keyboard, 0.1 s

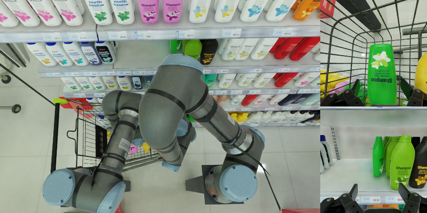R 58 841 509, -1 22 98, 100 -1 1, 87. L -20 1537 356, 42 90 -14, -90 39 -17, 87. Camera 948, -1 93 37, 100 1 0

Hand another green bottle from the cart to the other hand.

L> d1 f4
